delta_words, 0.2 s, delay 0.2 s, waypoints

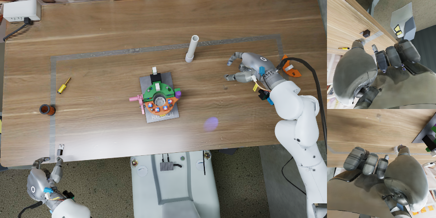R 242 737 262, -39 92 2, -33 -12 -94, 40, tips -58 -135 237, -56 -184 236, -27 -142 136, -6 -143 132, 16 -145 128. L -430 830 -66, -3 87 50, -100 -3 -2, 27, tips -48 151 226, -47 186 227, -21 153 128, -1 156 123, 20 157 118. Camera 888, 0 99 16, 100 0 0

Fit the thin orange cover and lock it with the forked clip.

R right 52 down 15 away 4 cw 3 open 3t500499500i500501500 L right 0 tipaway 0 open 2t500501500i500499500r500500500
